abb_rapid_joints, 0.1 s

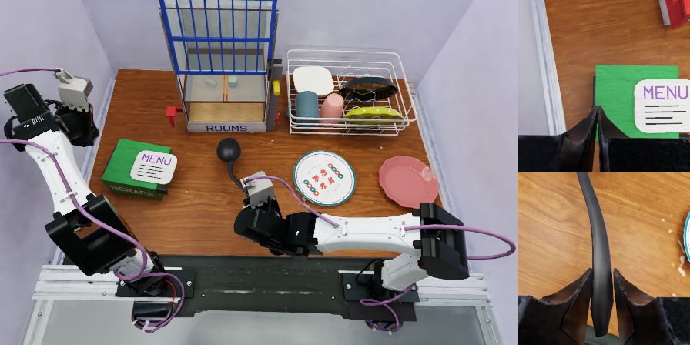R joints 80 90 59 -22 46 36, 172 34 122, 79 28 -55, 40 -91 11, 22. L joints 36 85 81 -47 33 35, 337 465 216, 76 -13 -64, -17 -99 0, 0. Camera -168 68 934, 49 -3 -87, 1 -100 5
T_ROB_R: MoveAbsJ [79.5,89.7,59.2,-22.2,45.5,36.0], vmax, fine, tool0;
T_ROB_R: g_MoveTo 21.7;
T_ROB_L: MoveAbsJ [36.2,84.5,80.8,-46.8,33.3,34.8], vmax, fine, tool0;
T_ROB_L: g_MoveTo 0.0;

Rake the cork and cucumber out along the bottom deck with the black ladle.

T_ROB_R: MoveAbsJ [77.6,92.4,57.8,-10.8,51.9,38.8], vmax, fine, tool0;
T_ROB_R: g_MoveTo 0.0;
